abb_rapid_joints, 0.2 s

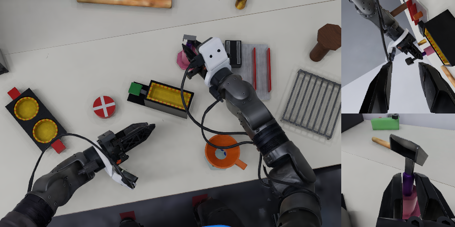R joints -47 -25 26 32 37 11 7, 463 -83 85, 87 41 -25, 43 -90 -1, 13. L joints -52 70 -75 -4 59 -8 37, 289 45 120, 39 -92 -10, 43 28 -86, 34. Camera 77 36 958, 26 -5 -96, -20 -98 0
T_ROB_R: MoveAbsJ [-46.9,-25.4,26.1,31.5,37.1,10.6,6.9], vmax, fine, tool0;
T_ROB_R: g_MoveTo 12.7;
T_ROB_L: MoveAbsJ [-51.9,70.0,-75.1,-4.4,59.1,-7.7,37.1], vmax, fine, tool0;
T_ROB_L: g_MoveTo 33.9;

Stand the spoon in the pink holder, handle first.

T_ROB_R: MoveAbsJ [-46.9,-25.3,26.1,31.7,37.1,10.6,7.0], vmax, fine, tool0;
T_ROB_R: g_MoveTo 34.0;
T_ROB_L: g_MoveTo 33.7;
